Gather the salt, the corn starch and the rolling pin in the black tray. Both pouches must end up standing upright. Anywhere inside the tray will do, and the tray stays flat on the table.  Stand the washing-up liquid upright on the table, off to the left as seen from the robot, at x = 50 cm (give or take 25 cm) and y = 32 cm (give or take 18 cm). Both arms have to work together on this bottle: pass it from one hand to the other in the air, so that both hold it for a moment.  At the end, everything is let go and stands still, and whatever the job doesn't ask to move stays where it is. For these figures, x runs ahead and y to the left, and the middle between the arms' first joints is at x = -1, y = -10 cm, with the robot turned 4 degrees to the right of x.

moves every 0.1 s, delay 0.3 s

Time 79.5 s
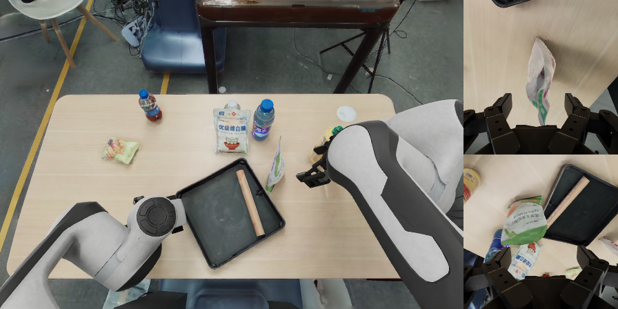C567 R549651308461590517442490419085e557555186 L435692276461592508527520406068e443557185

R532498523501488505500 L501511499
R533498524502488506500 L501511499
R537497526502486506500 L501511499e497497512
R532498522501489505500 L501510499e497498511
R534499523502488505500 L501510499
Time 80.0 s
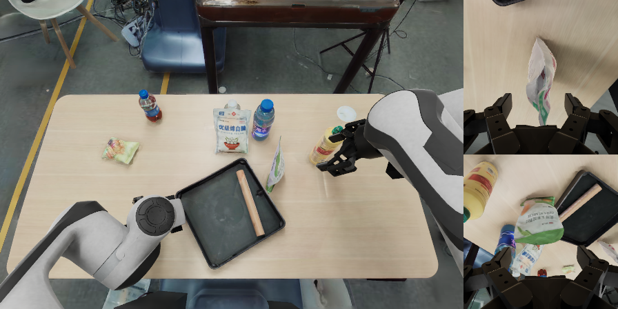C567 R561651315453587515453490413085e559555198 L435693277461592508528520406068e443557186

R535499524502487506500 L502510499
R538499527503486507500 L503510499
R533499523502489506500 L503510499
R535502524502489506500 L502510499
R535503524502487506500 L501510499
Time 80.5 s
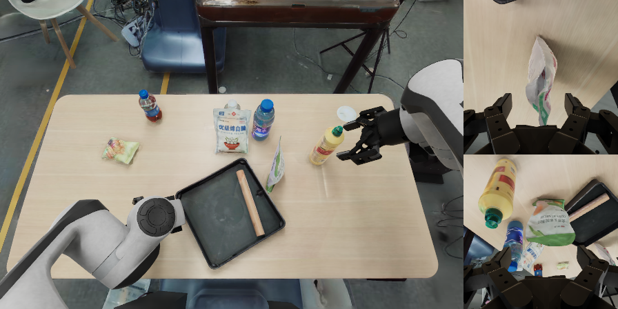C567 R573651323446583513464492407085e561558212 L434694277460591508527520406068e443557188

R539503526502486507500 L501510500
R533502522502488506500 L501509500
R532511522502488506500 L501509499
R531518521503487507500 L501509499
R531522521503485508500 L501510499
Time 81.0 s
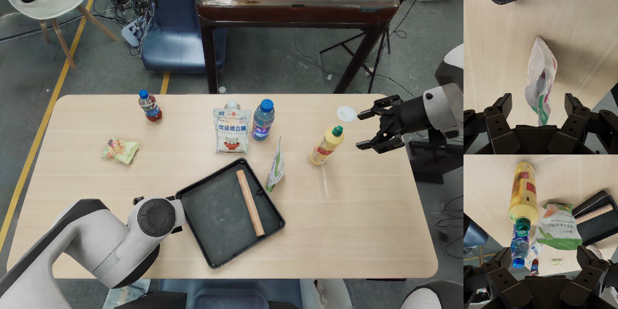C567 R586652331440579511476495403085e565564227 L434695277460591508527520406068e442557189

R520529516503486507500 L501509499
R509531512502488507500 L501508499
R498528507502489506500 L502507499
R493521504502491506500 L502506499e496498508
R493513502502492505500 L502506499e496498508
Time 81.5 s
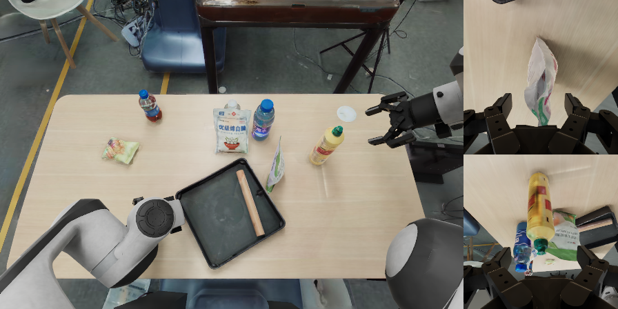C567 R596661338434575506488498401085e572575241 L434696277461592508528521406068e442556191

R496505501501494504500 L502505499
R497501501501496504500 L503505498
R497499501501497503500 L502504498
R495499500501498503500 L501502498
R494501500500498503500 L501501499
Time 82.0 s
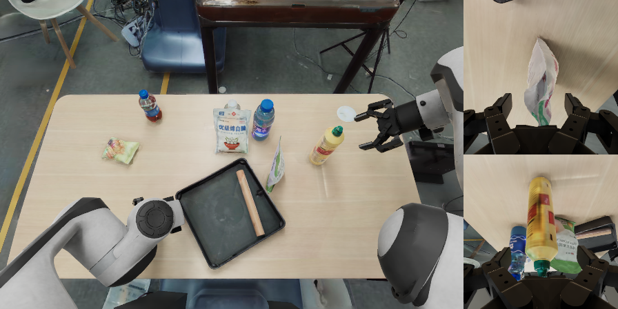C567 R594672339432573502496500400085e574581247 L433698277461592509528521406068e442556193

R493502500500498503500 L500500500
R493503500500498503500
R495502500
R497500499
R498498499
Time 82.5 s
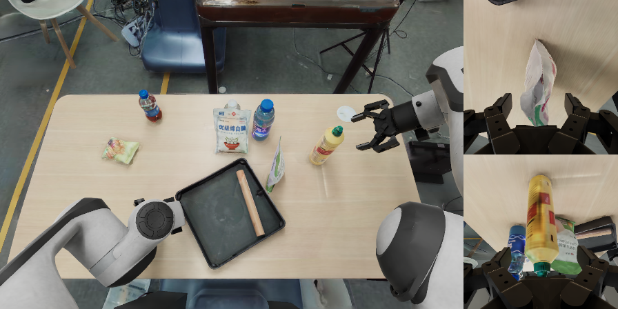C567 R592673339431572501498499400085e574581247 L434699277462592509529521407068e441556194

R499497499
R499497500
R499497500
R499497499
R500497499
R501497499
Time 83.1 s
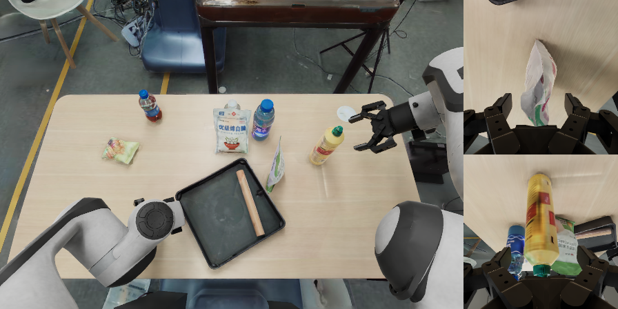C567 R591674339430572500499499400085e574582248 L434698277462592509529521407068e441556194

R500497499
R499497499
R499497500
R499497500
R500497500
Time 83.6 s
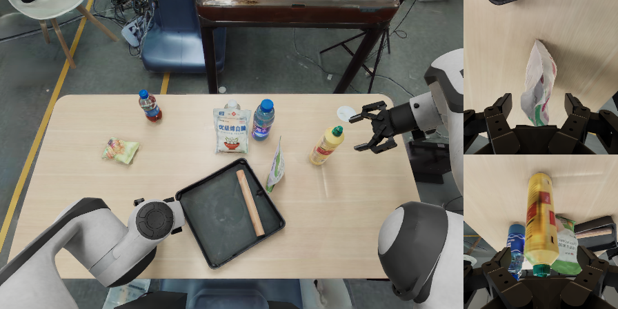C567 R591674339429571501499500400085e575582247 L434698277462592509529521407068e441556194

R500499499
hold
hold
hold
L500500500500500500460
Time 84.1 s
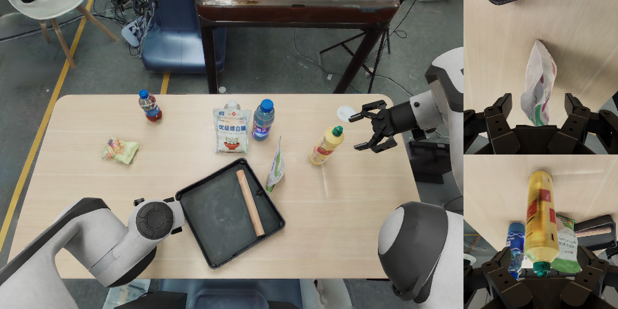C567 R591673339429570500499500400085e575582247 L434698277462592509529521407068e441556194

L500500500500500500460
L500500500500500500460
L500500500500500500460
L500500500500500500460
L500500500500500500461
L499500500500500500469
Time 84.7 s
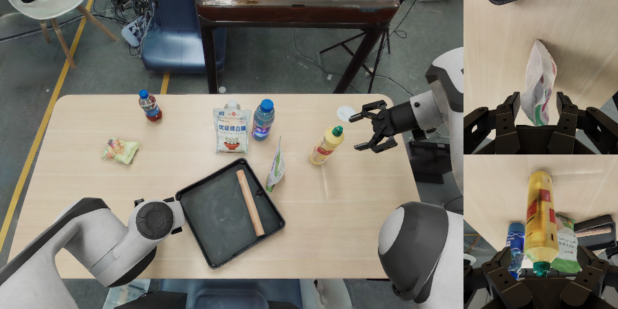C567 R591673339429570500499500400085e575582247 L434698277462592509529521407043e441556194

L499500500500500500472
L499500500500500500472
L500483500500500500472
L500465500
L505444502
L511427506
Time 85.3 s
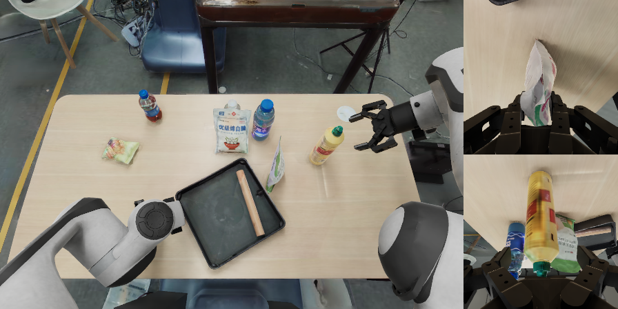C567 R591673339429570500499500400085e575582247 L434698277462592509529521407028e441556192

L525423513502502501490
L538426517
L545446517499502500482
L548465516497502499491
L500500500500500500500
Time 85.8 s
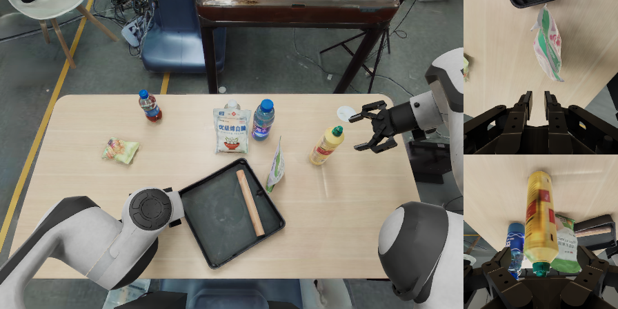C567 R591673339429570500499500400085e575582247 L437681280461592510530523407013e438558178

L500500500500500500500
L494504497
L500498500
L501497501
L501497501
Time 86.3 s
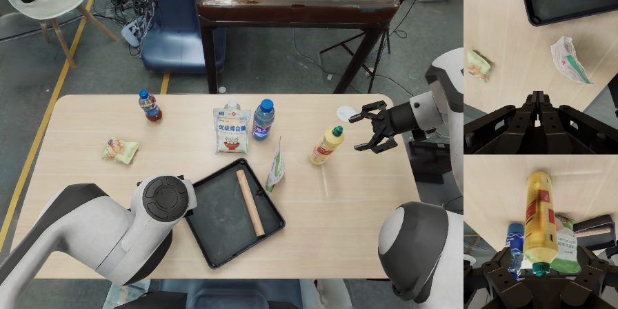C567 R591673339429570500499500400085e575582247 L444671284460591513528525407001e437559174

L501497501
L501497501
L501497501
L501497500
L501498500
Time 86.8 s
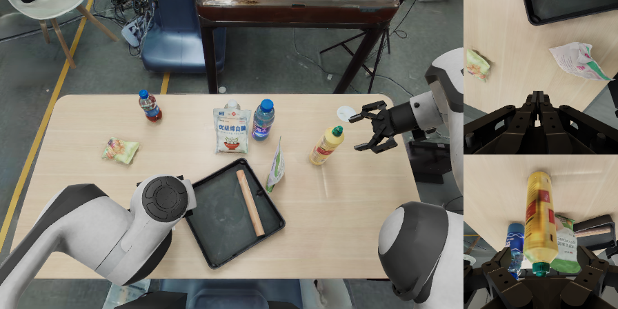C567 R591673339429570500499500400085e575582247 L444671284460591513528526407001e438559174

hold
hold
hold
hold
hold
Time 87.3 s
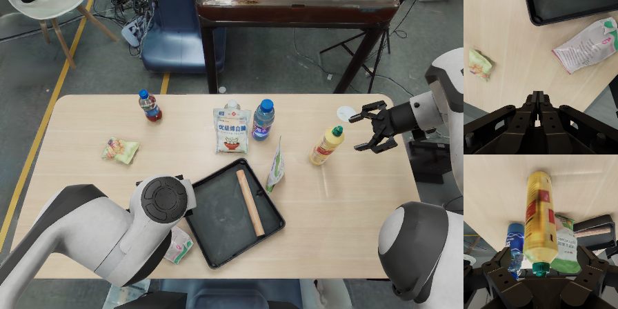C567 R591673339429570500499500400085e575582247 L444670284460591514528527408001e438560173

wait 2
L508510490498496498499
L515519481496493496499
L515520480496493496499
L518526475495490496499
L522530471495488495499
L525532467494487494499
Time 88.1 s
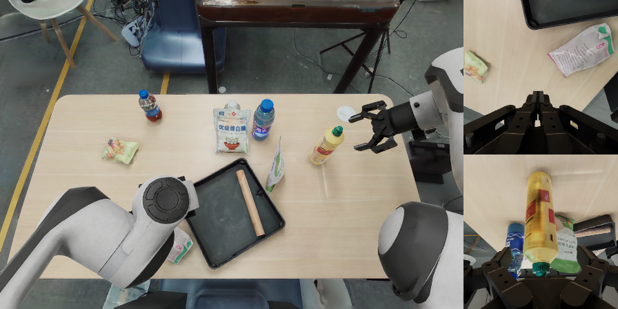C567 R591673339429570500499500400085e575582247 L446672282463592512531525408001e438560173

L527534465494487494499
L528535465494486494499
L527535466495487494499
L528536467495487494499
L528538467495486493499
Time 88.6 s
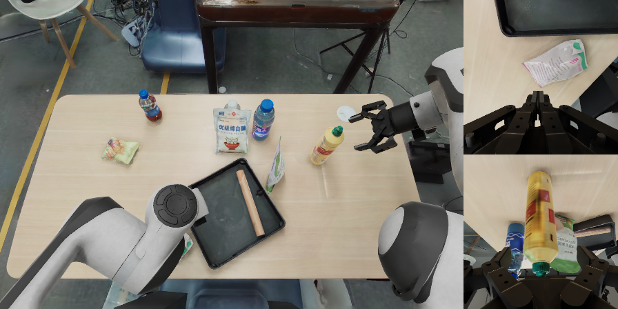C567 R591673339429570500499500400085e575582247 L454681273469595502545516412001e438559177

L527538468495486493499
L525542470495486493499
L522545472494486493499
L520546474494487494499
L517550478494488495499
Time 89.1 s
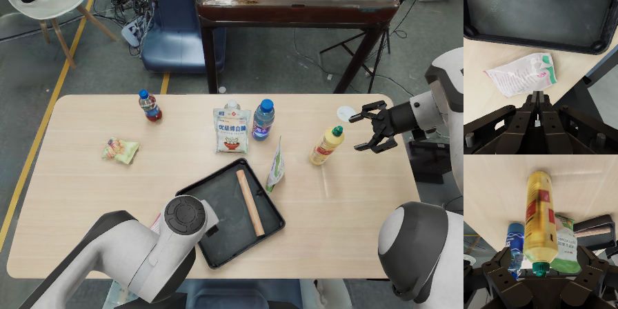C567 R591673339429571500499500400085e575582247 L463692262478597492559507420001e438557184

L514554482495489495499
L511544486496492496499
L507540490496494498499
L504536494497497500499
L503531497
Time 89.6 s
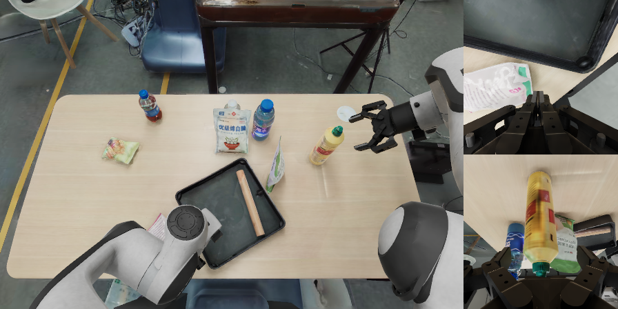C567 R591673339429571500499500400085e575582247 L469706256487598486570499428001e440555199

L504528497
L504521498
L503515500
L498510505
L494508508
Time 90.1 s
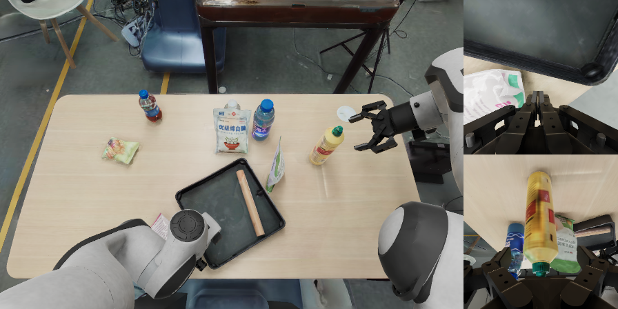C567 R591673339429571500499499400085e575582247 L469716254488598484571497430001e440557216

L487507513
L481506517
L475506522
L470507525
L466507527
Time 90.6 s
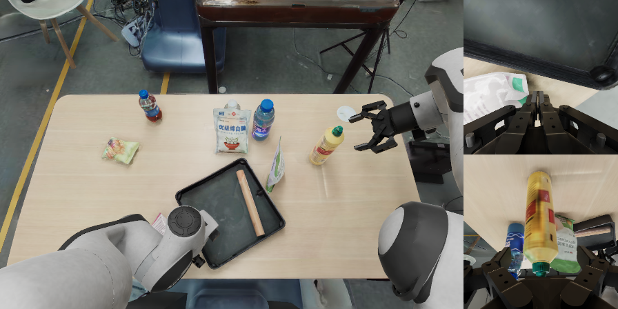C567 R591673339429571500499500400085e575582247 L466718257488598483572497431001e439558220

L464507528
L464508528
L465508528
L467508526
L470508523497501500499
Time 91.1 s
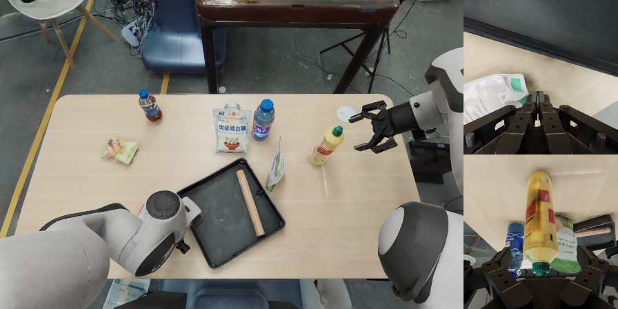C567 R591673339429571500499500400085e575582247 L454718266488598484573498432001e435558223

L475508518497501500499
L480508513497502501499
L489507505498502502499
L497506499498502503499
L503500494505502507499
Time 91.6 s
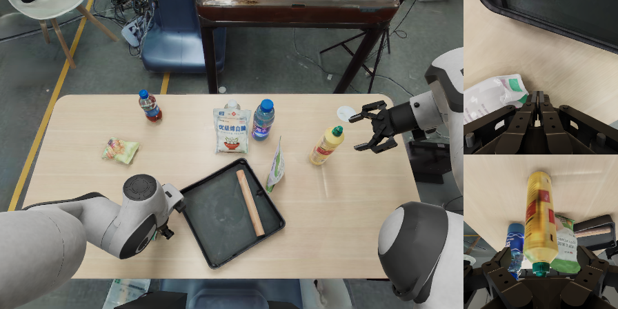C567 R591673339429571500499500400085e575582247 L443718276490598485573497432001e431559227

L508493491511501512499
L509484490517500515499
L509476489520500516499
L504478491516499512499
L499484492511499508499
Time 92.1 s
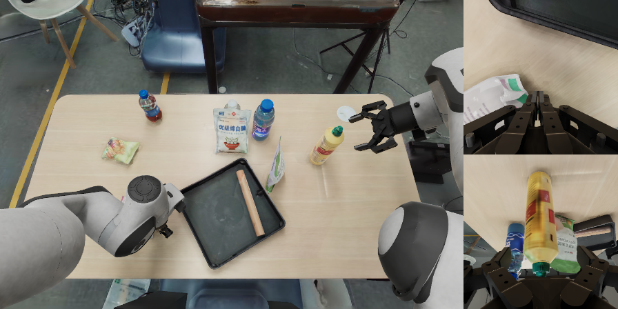C567 R591673339429571500499500400085e575582247 L442717277482598490572505431001e431559226

L494490494506499505499
L493496494503499503499
L495499494501499503499
L495500494
L497500495
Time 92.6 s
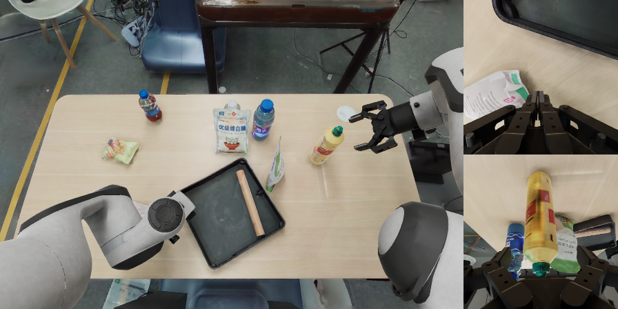C567 R591673339429571500499500400085e575582247 L445712276472596504570523433001e434556217

L499500497
hold
hold
hold
hold
